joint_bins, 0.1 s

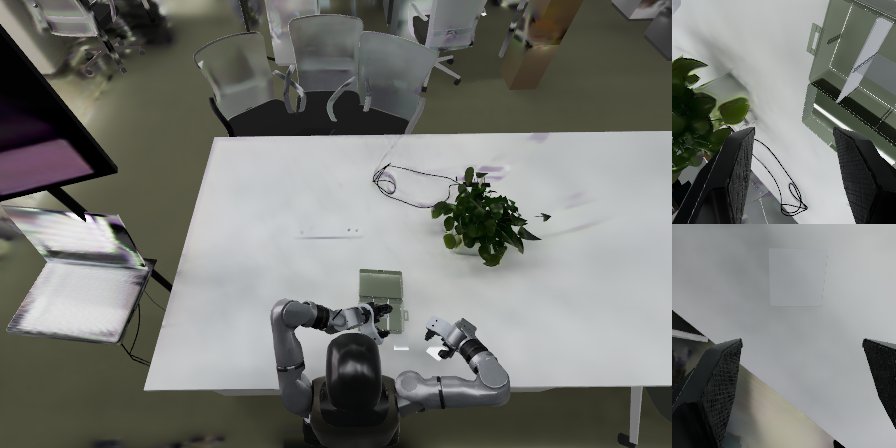R joints -85 -109 98 -24 47 50 43, 161 -306 92, -1 0 -100, 76 -65 -1, 66. L joints -130 34 -114 -28 -20 23 -6, 250 -106 176, 35 -67 -66, -3 70 -72, 44. Camera -89 29 1192, 55 1 -83, 0 -100 -2

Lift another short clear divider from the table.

128 128 128 128 128 128 128 208 128 128 128 128 128 128 128 140
